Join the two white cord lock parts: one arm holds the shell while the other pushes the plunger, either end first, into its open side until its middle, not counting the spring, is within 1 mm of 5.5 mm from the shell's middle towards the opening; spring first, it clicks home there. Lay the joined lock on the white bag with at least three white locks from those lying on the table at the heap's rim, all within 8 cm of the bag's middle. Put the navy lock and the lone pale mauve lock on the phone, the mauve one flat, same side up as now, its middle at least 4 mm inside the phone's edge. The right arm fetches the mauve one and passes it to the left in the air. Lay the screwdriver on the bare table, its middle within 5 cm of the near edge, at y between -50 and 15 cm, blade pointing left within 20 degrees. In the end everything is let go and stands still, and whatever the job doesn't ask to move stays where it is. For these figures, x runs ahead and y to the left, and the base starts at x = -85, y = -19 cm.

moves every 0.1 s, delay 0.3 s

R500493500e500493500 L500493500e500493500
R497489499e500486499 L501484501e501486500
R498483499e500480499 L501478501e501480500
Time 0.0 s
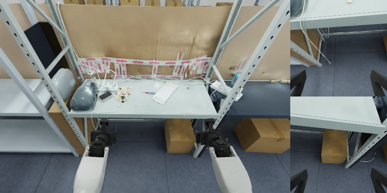C545 R584685363507560580599486501089e576654212 L442686362492562578599514500089e450654211 E500547

R499480499e501478499 L501476501e501478500
R499479499e501477500 L501476500e500477500
R499479499e500477500 L501476500e500477500
R499479500e500477500 L500476500e500477500
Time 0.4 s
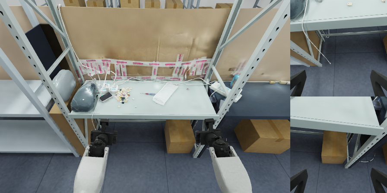C545 R585687360508560580599486500089e575658208 L442689360493562578599514499089e449658209 E500547

R499479500e500477500 L500477500e500477500
R500479499e500477500 L500477500e500477500
R500478499e500477499 L500477500e500478500
R499478500e500478500 L500477500e500478500
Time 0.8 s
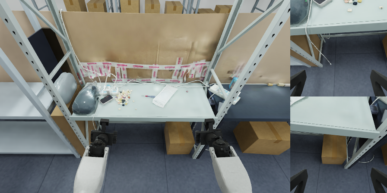C545 R587685361507560580599486501089e578655209 L444687360492562578599514500089e452655209 E500547

R499479500e500477500 L501477501e500478500
R499479500e500477500 L501477501e500477500
R499479499e500477499 L500477500e500477500
R499478499e500477499 L499477500e500477500
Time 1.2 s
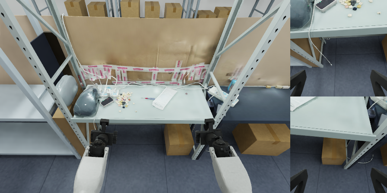C546 R587684361507560580599486501089e578654210 L444686360492562578599514500089e452654209 E500547

R499482499e500480500 L500480500e500480500
R499489500e500487500 L500487500e500487500
R499495500e501494500 L500493500e500494500
R499498500e501498500 L500497500e500498500
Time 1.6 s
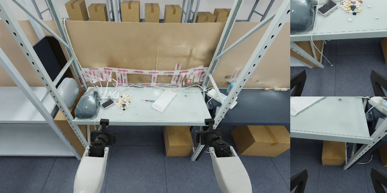C545 R588682361508560580599486501089e578652209 L445683361492562578599514499089e452653210 E500547

Re500499499 L501498500e500499500
Re500499499 Le500499500
hold
hold
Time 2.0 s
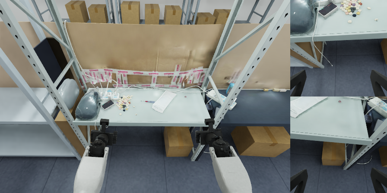C545 R588685358508560580599486501089e579655207 L445687358492562578599514499089e453656207 E500547

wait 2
B505500499
B510500499
B515501500
B518501500
B519501500
B520501500
B520501500
B520502500
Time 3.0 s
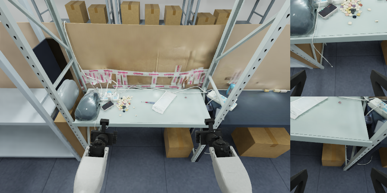C545 R590682365507560580599486502089e583653213 L447684362491562578599514500089e457653211 E500547

B520502500
B519502500
B519502500
B519502500
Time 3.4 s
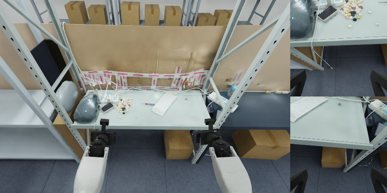C545 R588685364507560580599486501089e580655212 L445687363492562578599514500089e454655211 E500547

B520502500
B520502500
B520503500
B520503500
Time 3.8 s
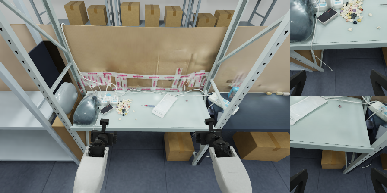C545 R587682363506560580599486503089e580652211 L444683360491562578599514501089e454652209 E500547

B519503500
B519502500
B519502500
B520502500
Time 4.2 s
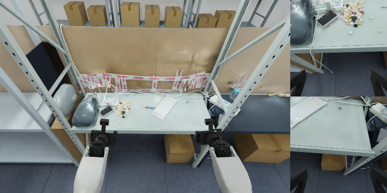C545 R587687363508560580599486501089e578657211 L444689363492562578599514499089e452657211 E500547

B520502500
B520502500
B520503500
B520503500
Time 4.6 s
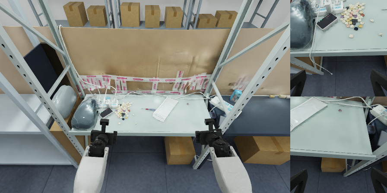C544 R587681368507560580599486502089e579651216 L444683366491562578599514500089e453651215 E500547

B519503500
B519502500
B519502500
B520502500
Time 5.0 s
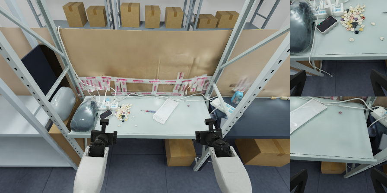C545 R587685362507560580599486502089e580655210 L444687360491562578599514500089e454655209 E500547

B520502500
B520502500
B520503500
B519503500
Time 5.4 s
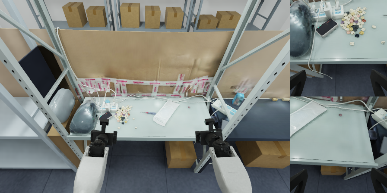C545 R591685359508560580599486501089e582656208 L448687359492562578599514499089e456656208 E500547

B519503500
B519502500
B520502500
B520502500
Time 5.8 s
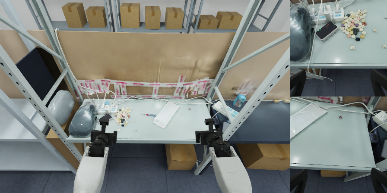C545 R588685365508560580599486501089e579655213 L445686365492562578599514499089e453655214 E500547

B520502500
B520503500
B520503500
B519503500
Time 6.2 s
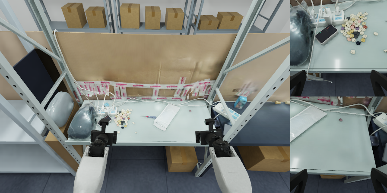C545 R589686364508560580599486501089e580656212 L446687364492562578599514499089e454656212 E500547

B519502500
B519502500
B519502500
B520502500
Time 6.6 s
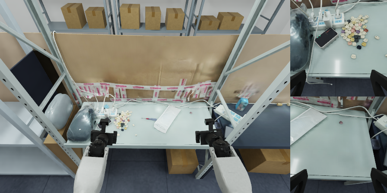C545 R591686364508560580599486501089e582657212 L448688363492562578599514499089e456657212 E500547

B520502500
B520502500
B520503500
B520503500
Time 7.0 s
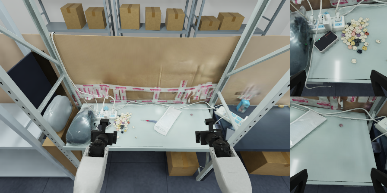C545 R590685364507560580599486502089e582655213 L447687363492562578599514500089e456655212 E500547

B519503500
B519502500
B519502500
B519502500
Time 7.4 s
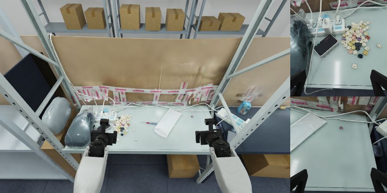C545 R586684365507560580599486502089e578655214 L443686364492562578599514500089e451655213 E500547

B520502500
B520503500
B520503500
B520503500
